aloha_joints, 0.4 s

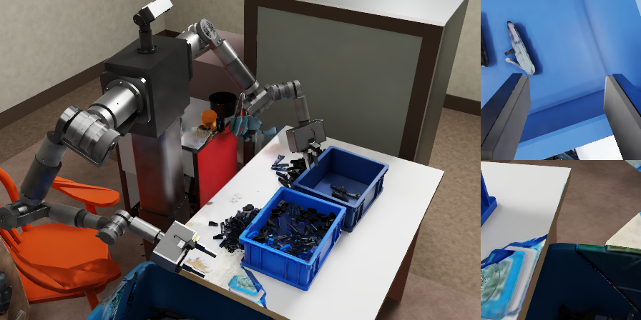R joints 62 -73 -76 -120 27 24 -7, 380 -422 154, 94 -1 -33, -1 -100 0, 80. L joints -127 -83 141 -103 -26 96 -26, 564 173 181, 33 -24 -91, -55 -83 2, 32. Camera 874 -1473 1332, -28 78 -56, 94 34 0
[-2.210, -1.454, 2.469, -1.790, -0.457, 1.673, -0.457, 0.40, 1.083, -1.280, -1.331, -2.092, 0.475, 0.420, -0.119, 1.00]

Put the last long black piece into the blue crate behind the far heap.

[-1.947, -1.269, 2.553, -2.144, -0.381, 1.448, -0.105, 0.40, 1.087, -1.280, -1.328, -2.097, 0.477, 0.430, -0.119, 1.00]
